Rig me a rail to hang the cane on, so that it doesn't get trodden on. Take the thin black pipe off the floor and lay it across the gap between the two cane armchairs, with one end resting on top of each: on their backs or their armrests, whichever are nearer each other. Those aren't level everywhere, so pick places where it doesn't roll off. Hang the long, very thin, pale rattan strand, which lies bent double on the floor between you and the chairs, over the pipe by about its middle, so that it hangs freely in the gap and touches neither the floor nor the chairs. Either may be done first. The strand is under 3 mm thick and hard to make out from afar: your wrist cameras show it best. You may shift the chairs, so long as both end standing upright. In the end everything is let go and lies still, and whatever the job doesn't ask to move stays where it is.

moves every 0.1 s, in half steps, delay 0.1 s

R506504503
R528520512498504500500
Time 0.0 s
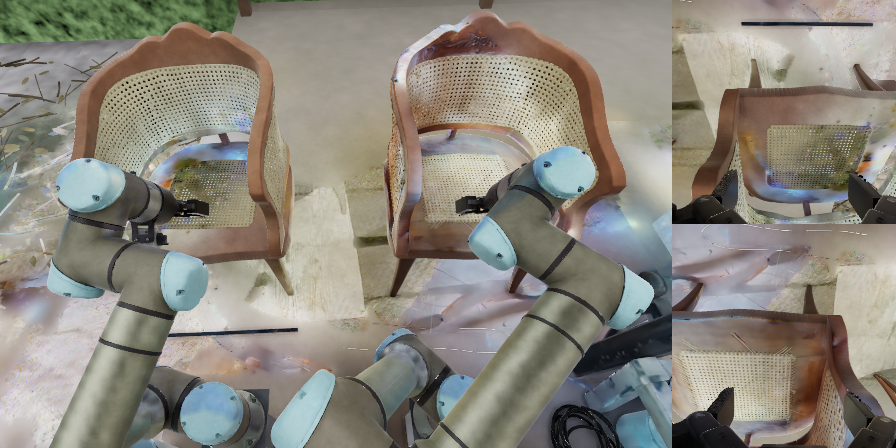C555 R577668373500589545400500500087 L408663372499587549400499498088

R560544524496510501500
R593570534494516503500
R620594537492522503500
R640620536492526503500
R653644526490528503500
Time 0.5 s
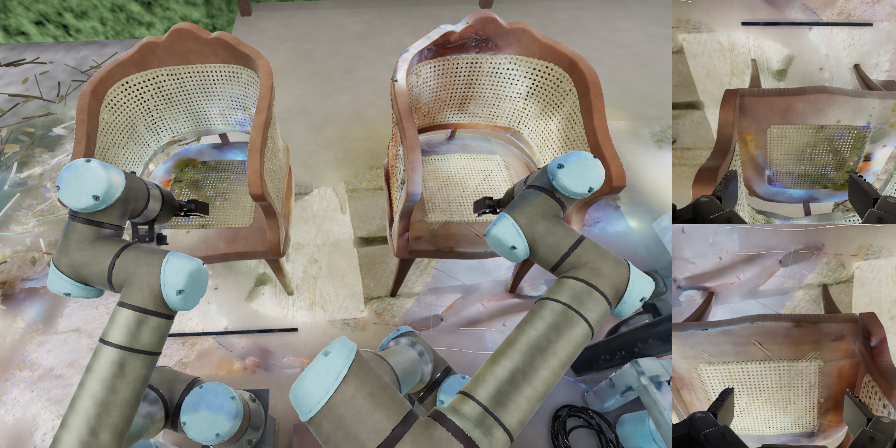C555 R595682379504591542401500511087 L408663372499587549400499498088

R659664513491530505500
R659682495489534506500
R650696476489536506500
R635704454489538506500
R617706436489536506500
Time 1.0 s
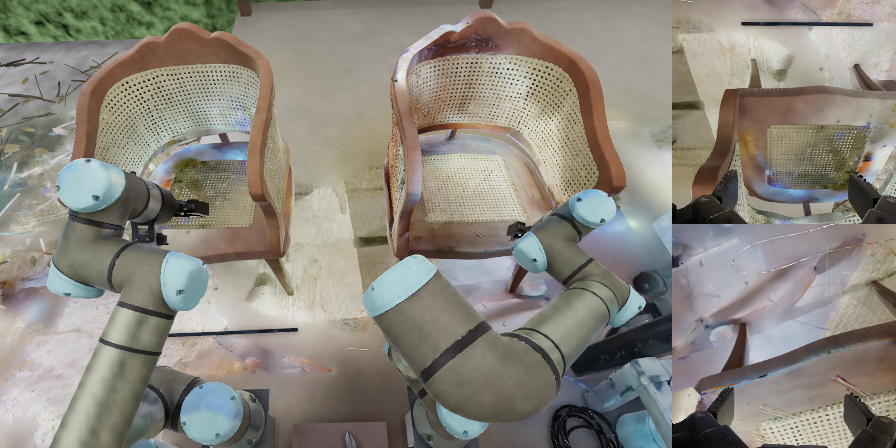C555 R630721379511594533407498536087 L408663372499587549400499498088

R595702421489538506500
R571694410489536506500
R548680403489536506500
R527664402489532506500
R510642406491530505500
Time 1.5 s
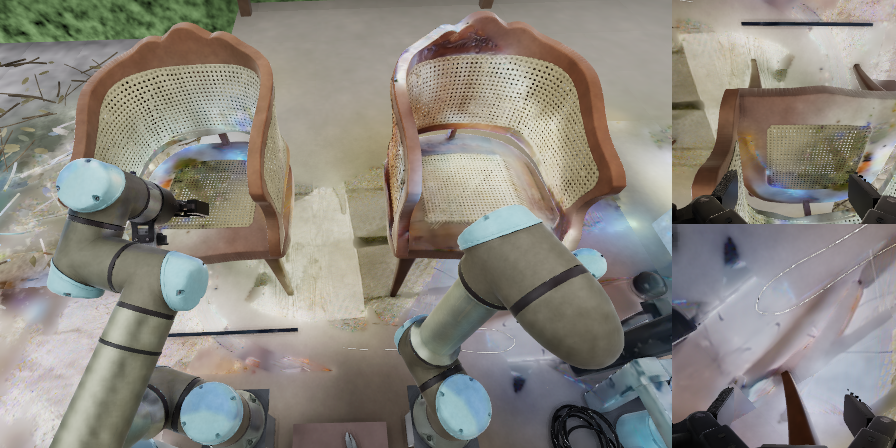C555 R648765360515597520421499561087 L408663372499587549400499498088

R497622414493528505500
R490598425492524503500
R486576437494520503500
R486554453494514503500
R490534471498508502500
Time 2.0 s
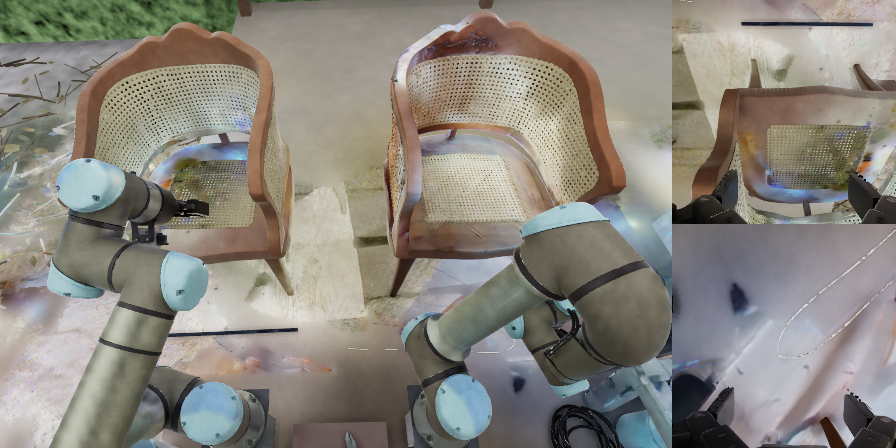C555 R647790342515598511434501576087 L408663372499587549400499498088

R496514486
R499504494
hold
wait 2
R506510503
R522538511497500504500
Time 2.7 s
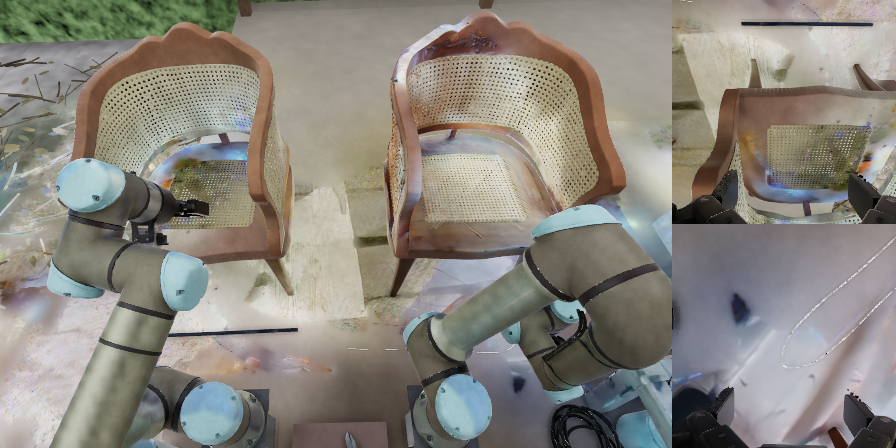C555 R647792340515598511435501576087 L408663372499587549400499498088

R543580521495500509500
R556624529491500511500
R555662533492498513500
R545686534490498513500
R528696529490498513500
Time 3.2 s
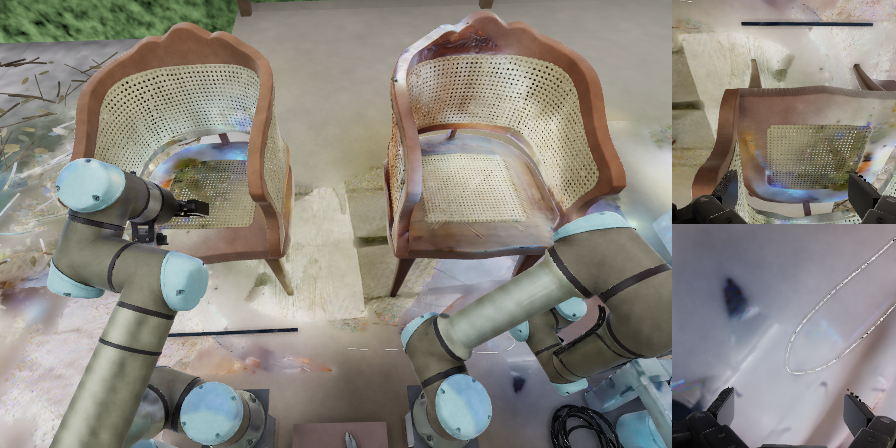C555 R657816346508600506435500576087 L408663372499587549400499498088

R511688523491498511500
R498658514493498509500
R491604509495500507500
R494546503
R496512501
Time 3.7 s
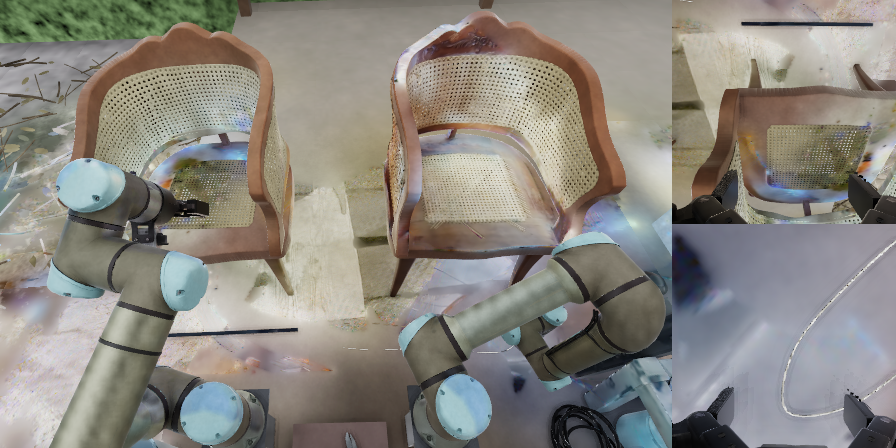C555 R659850349500600500434500575087 L408663372499587549400499498088

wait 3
L501506504500498498500
L500524512497492496500
L499552526493482493500
L499580536491472489500
L496608543488464485500
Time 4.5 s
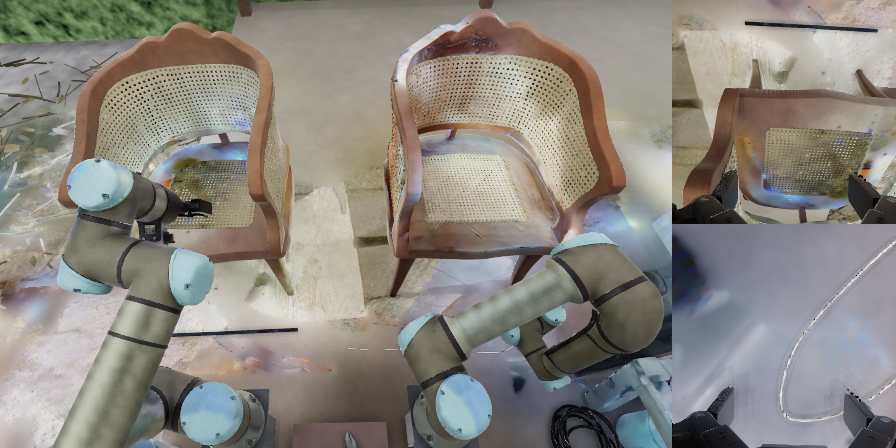C555 R659851349500600500434500575087 L408669375498588547400502491088

L490632544485456482500
L483654541483450480500
L478670531481444480500
L474684516481440480500
L468692500481436480500
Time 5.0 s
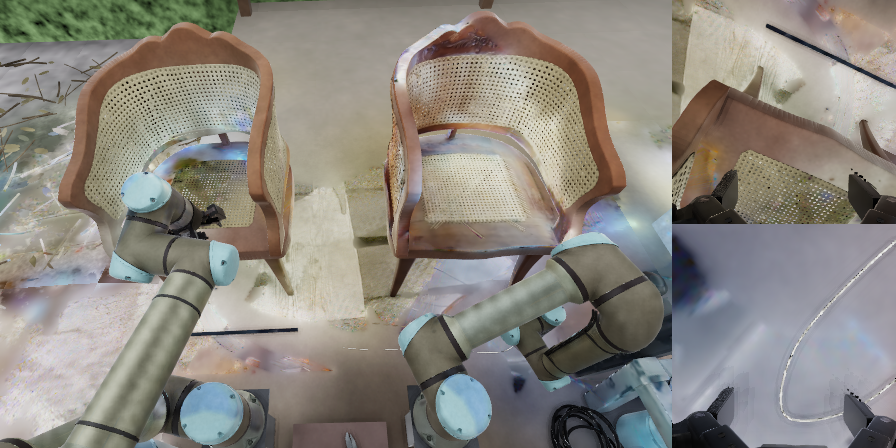C555 R659851349500600500434500575087 L405702383496594534412513455088

L463696481481432480500
L461692461480430483500
L462684442480430483500
L464670428480434486500
L467654418482436488500
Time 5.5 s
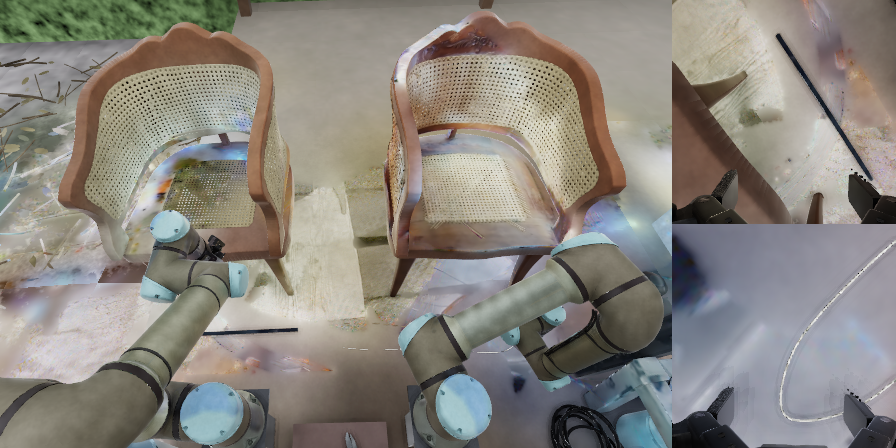C555 R658851349500600500434500575087 L397745376496599517450513414088

L470636411483440490500
L476616410485446490500
L481594418487454492500
L487572429489462495500
L491550445492470497500
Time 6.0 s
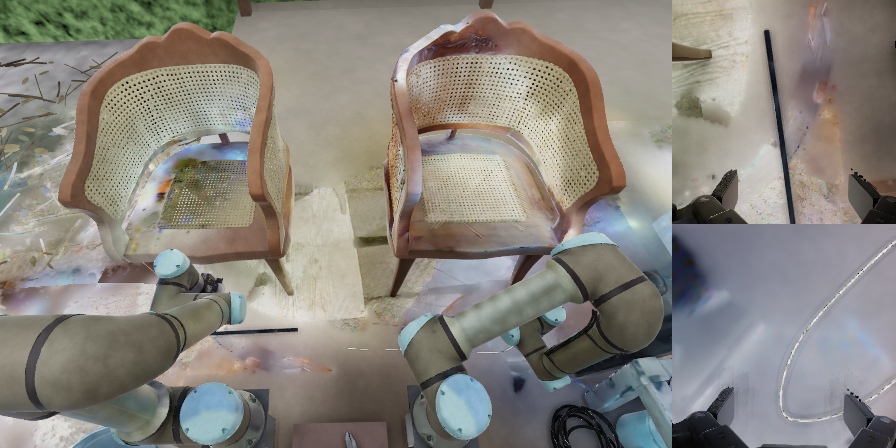C555 R658851349500600500434500575087 L391773357499600503491503400088

L495530464494482499500
L498512484498492498500
L499504496
hold
hold
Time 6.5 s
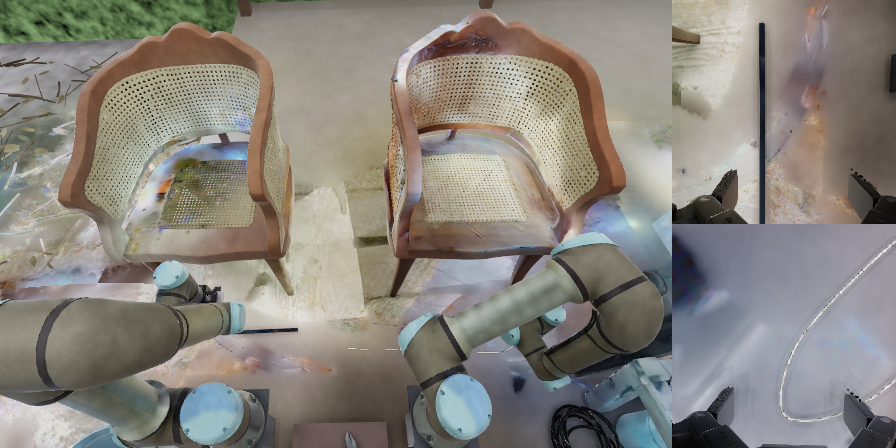C555 R658851349500600500434500575087 L390778351500600500502500400088

hold
L498504502
L496512513
L491524527
L486540544
L481556555
L476576560
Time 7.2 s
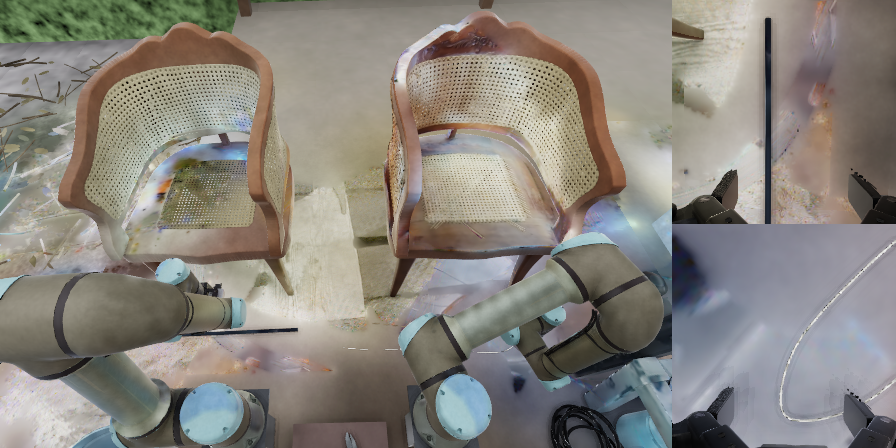C555 R658851349500600500434500575087 L388783357500600500502500400088

L472592560
L467612555
L466626549
L465640537
L465646523
